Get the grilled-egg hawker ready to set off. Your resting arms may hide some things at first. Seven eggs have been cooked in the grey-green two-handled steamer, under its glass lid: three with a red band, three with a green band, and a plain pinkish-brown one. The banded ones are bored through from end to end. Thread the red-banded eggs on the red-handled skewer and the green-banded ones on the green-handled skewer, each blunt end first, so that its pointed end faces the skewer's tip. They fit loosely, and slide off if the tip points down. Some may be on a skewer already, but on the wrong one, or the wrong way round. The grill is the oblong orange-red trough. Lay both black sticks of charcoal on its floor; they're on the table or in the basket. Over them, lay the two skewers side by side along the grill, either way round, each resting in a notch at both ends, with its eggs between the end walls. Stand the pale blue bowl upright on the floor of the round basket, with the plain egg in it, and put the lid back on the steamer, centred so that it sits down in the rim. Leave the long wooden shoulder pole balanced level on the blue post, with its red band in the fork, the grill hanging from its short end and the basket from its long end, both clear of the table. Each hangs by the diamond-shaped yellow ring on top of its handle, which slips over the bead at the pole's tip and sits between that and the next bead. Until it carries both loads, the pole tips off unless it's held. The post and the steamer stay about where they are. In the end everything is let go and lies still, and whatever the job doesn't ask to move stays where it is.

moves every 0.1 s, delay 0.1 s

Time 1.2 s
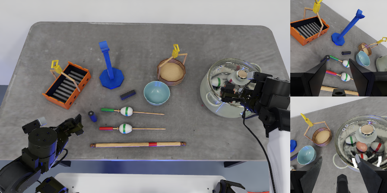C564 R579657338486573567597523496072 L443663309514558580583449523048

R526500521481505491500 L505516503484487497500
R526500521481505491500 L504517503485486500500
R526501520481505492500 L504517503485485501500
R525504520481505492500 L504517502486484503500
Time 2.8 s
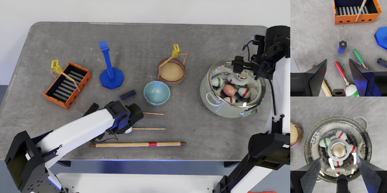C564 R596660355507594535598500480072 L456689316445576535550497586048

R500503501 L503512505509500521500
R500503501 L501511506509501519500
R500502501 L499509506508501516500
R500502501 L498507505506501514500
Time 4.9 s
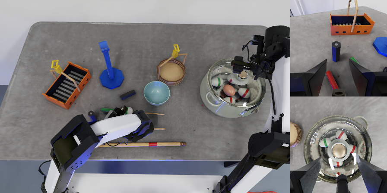C564 R596661356507594534598500480072 L456699321425548545550497587048

L498499499498501503500
L498499500499501503500
L498499499499501503500
L498499499499501503500
L498499499499501503500
L498499499499501503500
R500508503 L491504503499502503500
R500515506 L484509506499502503500
R500512506 L487506507
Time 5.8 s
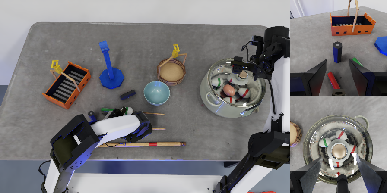C564 R596663356507594533598500480072 L453700322424547545551498586048

R501509506 L490504507
R501510505 L491504506
R501511505 L490505506
R501508505 L491504506
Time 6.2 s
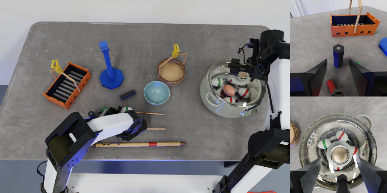C564 R596667358507594533598500481072 L449703324424547545551498586048

R501507505 L493503505
R501507504 L494502505
R500507503 L494502504
R500506503 L494502504
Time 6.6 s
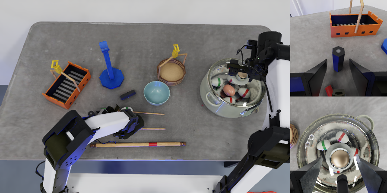C564 R596670359507594534598499481072 L446705326424547545551498586048

R500505503 L495501504
R501503502 L497500503
R501502501 L498499501
L499498500
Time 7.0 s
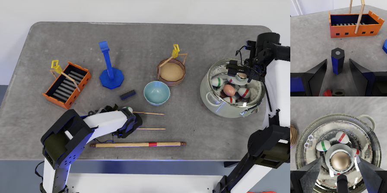C564 R596671359507594534598499481072 L445706327425547546551498586048

L499498500
L499498500
L498498500
L498498500
hold
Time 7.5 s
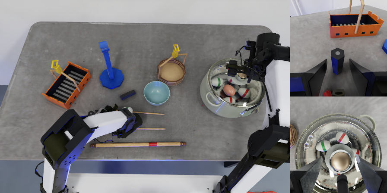C564 R597671360507594534598499481072 L445706327425547546551498586048

hold
hold
R500500500501500500460 L499499499499501501460
R500500500501500500460 L499500499499501501460
R500498500501500500460 L500500500500500500469
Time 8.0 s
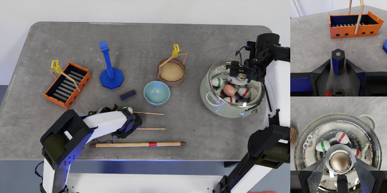C564 R597672360508594534598499480051 L445705327424547546552500586028

R499498501500500500460 L501500501500500500479
R499497501500500500460 L501500500500500500479
R499497501501500501460 L500501499500500500479
R498486500 L500488499
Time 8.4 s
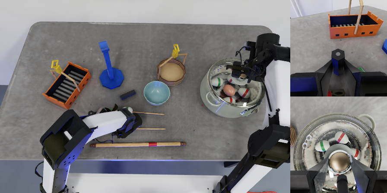C564 R597672360508594533598499480044 L445705327425547546552500585023

R499474500 L500475500
R502463498501501500490 L496465501502497496490
R505453495503502500490 L492463503503494493490
R516469486503505500490 L490476503503491491490
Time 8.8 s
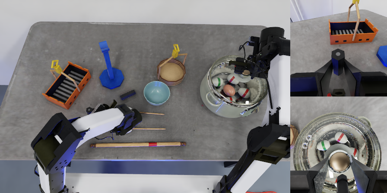C564 R598662359508594533598499479044 L444693328425549546549495587023

R525487480501508500490 L489490503504491490490
R527492480501509499490 L491499502504492490490
R529490482504510498490 L493500504505492489490
R529491482505510498490 L494501505505491488490
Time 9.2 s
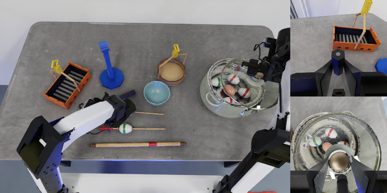C564 R607661351510595529595499469044 L440690329426554541540486591023

R530491482505510499490 L493501506505491488490
R519491492505506499490 L497502503503494492490
R518491492505506499490 L497501504504495492490
R522492488505507499490 L495501504505493490490
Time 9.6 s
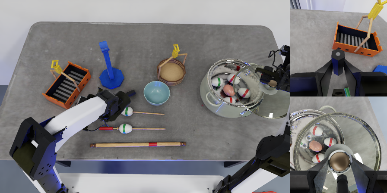C564 R616662344513595527591499458044 L437690331429561537529477593023

R531492481504510498490 L493501506506491489490
R523491489504507497490 L497502504504494492490
R521491490504506497490 L498502504504495492490
R522492488505507499490 L496501505505493490490
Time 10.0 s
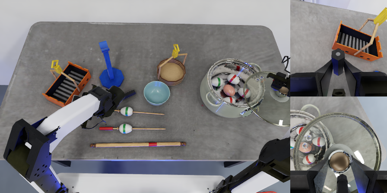C564 R626662337517595525586499448044 L434690332433565534518470594023

R531492482505510498490 L493500507506492488490
R523491489504507496490 L497501505504495492490
R521492490504506496490 L498501505504495492490
R523494488505507498490 L496501506504493490490
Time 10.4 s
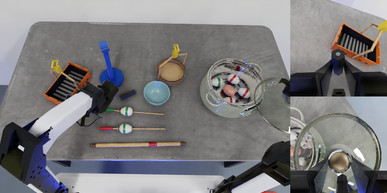C564 R635663330520595524579499439044 L432690334437570533508464593023

R531495482504510498490 L493500507506491489490
R531504483503509496490 L494500507506491488490
R527514487503507496490 L495500507506492488490
R523517490504506497490 L495500508506492488490
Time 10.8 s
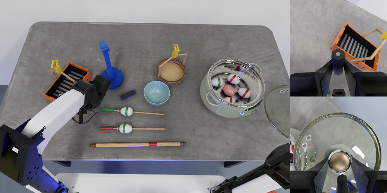C564 R645669321522595520570499429044 L428689336443576530492458590023

R519518494505504496490 L494500508506492488490
R516520499505503496490 L495500508506492488490
R514524501504502496490 L495500508507491488490
R511510504504501496490 L499500506505494492490
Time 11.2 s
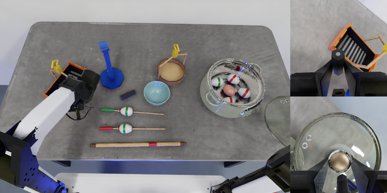C564 R650681317523596519566499425044 L424689338450581530476454586023

R512511503504501496490 L498500506505494491490
R513517502505502495490 L495500508506493489490
R512521501504502496490 L494499508506492489490
R512515502504502496490 L494499510507491487490
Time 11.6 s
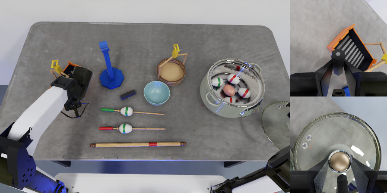C564 R651690316523595519565499424044 L422689339455584529466453582023

R513511505504501495490 L492499511508489485490
R510509506504500496490 L490498512509488484490
R508509506503500496490 L491498512510488483490
R507508506503500496490 L492498513510488483490
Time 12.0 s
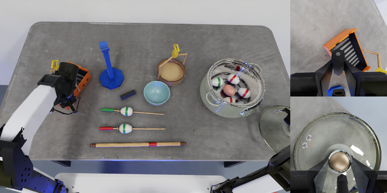C564 R653699315524595519564499423044 L417689342467589531444455570023

R507508506503500496490 L491497514510488483490
R507507507504500497490 L491497514510487483490
R507507507504500497490 L492497513510488483490
R507500507503500496490 L491498514510488483490
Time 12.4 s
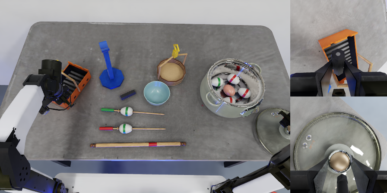C564 R653705315525595519564499423044 L412689345479591536425461554023

R505496506503500497490 L491498515510488483490
R503495505503500498490 L493504517509490485490
R503495506503500498490 L495509517507492488490
R503494505 L497510516505494491490
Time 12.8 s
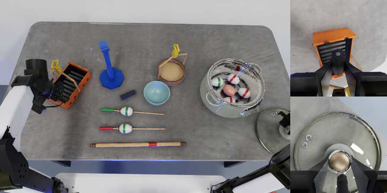C564 R654705315526595520564499423044 L407691349489590542413471539023

R503494505 L497507514505496493490
R503495505 L499506512504498495490
R503495505 L501505510503499497490
R503495505 L502505509
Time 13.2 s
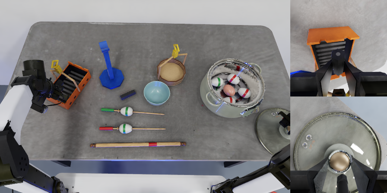C564 R654705315526595520564499423044 L406693352491589544410474535023

R503495505 L502506508
R503495505 L502506508
R503495505 L502505508
R502495505 L502502507
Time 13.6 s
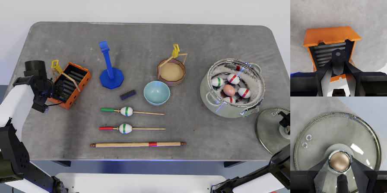C564 R654705315526594520563499423044 L406696353491589544410474535023

R502495504 L502500505
R502496503 L503499505
R501496503 L503500504
R501496503 L503499504
R501496503 L503499504
R501496503 L503499505
R502496503 L503499505
R501496502 L503499505
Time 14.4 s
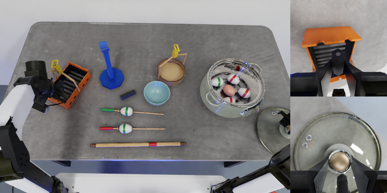C564 R654705316527594521563499423044 L406696354491589544410474535023

R502497501 L503499504
R502497501 L503499504
R502497501 L502500503
R502497501 L502500503
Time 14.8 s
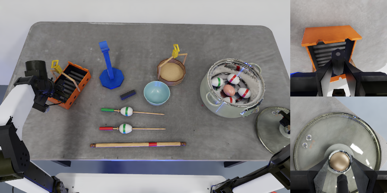C564 R654705316527594522563500423044 L406696354492589545410474534023

R502497501 L502499503
R501498501 L502499503
L502500503
L502500502
L502500502
L502500502
L502500502
L502499503
L502499503
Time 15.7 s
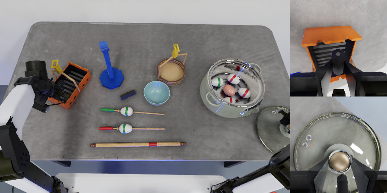C564 R654704316527594522564500423044 L406696354492589545410474534023

L502499503
L502499503
L502499503
L502500502
L502500502
L502500502
L502499503
L502499503
R501500499500500500529 L501509508
R500500499500500500529 L501519512
R500501499499500501524 L501523515
R495509495497500504505 L500520515
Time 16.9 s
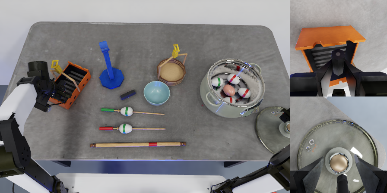C564 R656701318530592525564500423069 L406701356492589544410475535023

R492512493496500504500 L500517514
R492512493496500504500 L500516513
R492512493496500504500 L501509509
R492511494496500504500 L502502506
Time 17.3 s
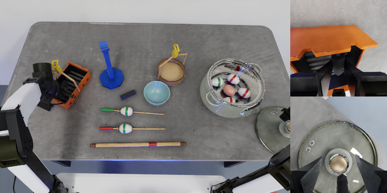C564 R657701318531592525564500423071 L405709360492589544410475535023

R489499491496499504500 L502499504
R485487488496499505500 L502499503
R480478492496496504500 L501500502
R475479497494492505500 L501500502
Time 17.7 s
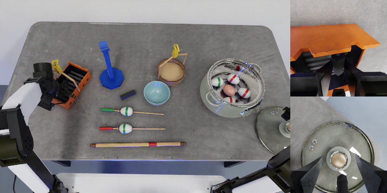C564 R655695317531592525564499423071 L405708361492589545410474534023

R473482499493490505500 L502500502
R471485503492487505500 L502500502
R470486507492484504500 L501500502
R473492506492486504500 L501500502
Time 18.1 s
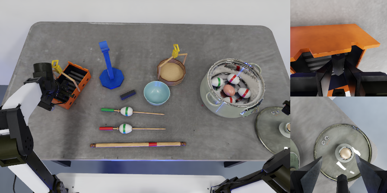C564 R648683321528592526574497432071 L405708361492589545410474535023

R473492506492486504500 L502500502
R471491508491484504500 L502500503
R476496506492486504500 L501499503
R475499506491485504500 L501499503
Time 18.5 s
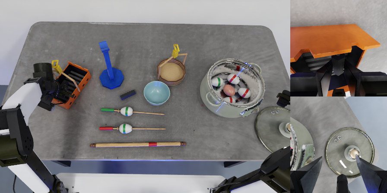C564 R640675327524593528585494448071 L405708361492589545410474535023

R471497509490482504500 L502500502
R477501505492487504500 L501500502
R477503505491486503500 L501500502
R472502509491483503500 L502500502
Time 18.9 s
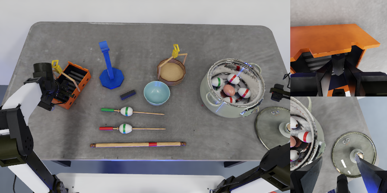C564 R632670332520594527593491464071 L405708361492589545410474534023

R466501514490479503500 L502500502
R467502513489479503500 L501500503
R468506513489479503500 L501499503
R468507512489479502500 L502500502
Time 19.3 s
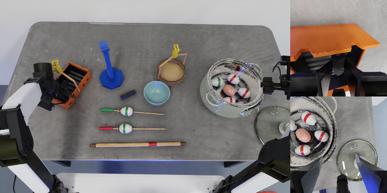C564 R621666341514596526599488492071 L405708361492589545410474534023

R468511512489478502500 L502500502
R469513512489478502500 L501500502
R469518512489479502500 L502500502
R469521512489479502500 L502500502
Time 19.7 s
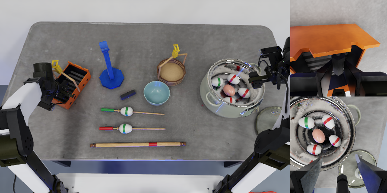C564 R611666349509597523598487517071 L405708361492589545410474535023

R469524512489478501500 L501499503
R471526511489479501500 L501499503
R481521503490486501500 L502500502
R488524499489491502500 L502501502
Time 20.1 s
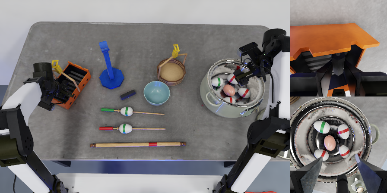C564 R600672356505598519590488542071 L405708361492589545410474534023

R490526498489492502500 L501500502
R488529497488492502500 L501500502
R489525496489494502500 L502500502
R492522495490495502500 L502500502
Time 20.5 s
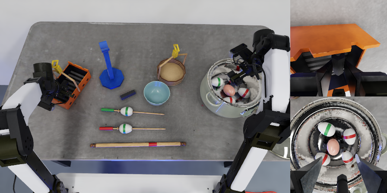C564 R597677359503599513586490550071 L405708361492589545410474535023

R495520492491497502500 L501500502
R496519491491498502500 L502499503
R496519491491499503500 L501499503
R496519491491499503500 L501500502
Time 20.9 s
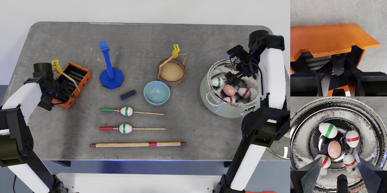C564 R596682360503600509584493553071 L405708361492589545410474534023

R496518491491499503500 L502501501
R496517491491499502500 L502500502
R496515490492499502500 L501499503
R496512489493499502500 L501499503
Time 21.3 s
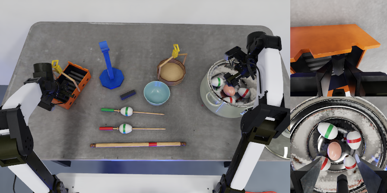C564 R596684360502600507584494553071 L405708361492589545410474535023

R497511489493499502500 L502500502
R497509490494499502500 L502500502
R497508491494499502500 L501500502
R497508491494499502500 L501500502
R497509490494499502500 L502500502
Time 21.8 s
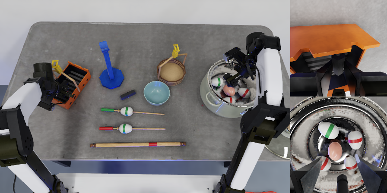C564 R596684360502600507584495554071 L405708361492589545410474534023

R497510490493499502500 L502500502
R497509490493499502500 L501500502
R497510490494500502500 L501499503
R497511489493500502500 L501499503
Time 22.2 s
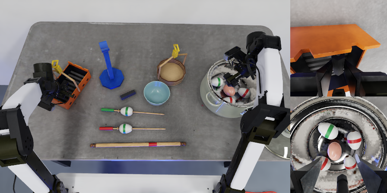C564 R596684360502600507584494554071 L405708361492589545410474535023

R497510490493500502500 L502500502
R497509491494499502500 L502501501
R497510490493499502500 L501500502
R497511490493500502500 L501499503
